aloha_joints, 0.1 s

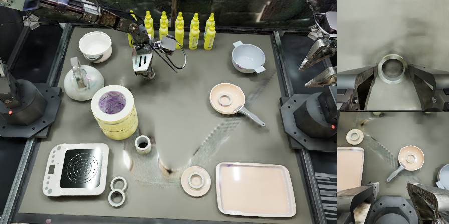R joints 2 -62 40 -2 82 1, -3 -323 267, -2 51 -86, 100 4 0, 43. L joints 25 16 20 -8 44 32, 170 83 32, -1 -22 -98, -100 -1 2, 45. Camera -368 2 730, 48 0 -88, 4 -100 2
[0.439, 0.280, 0.342, -0.132, 0.771, 0.564, 0.81, 0.041, -1.077, 0.694, -0.027, 1.434, 0.025, 0.77]

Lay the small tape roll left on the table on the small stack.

[0.364, 0.205, 0.273, -0.121, 0.869, 0.551, 0.62, 0.041, -1.077, 0.694, -0.027, 1.434, 0.025, 0.79]
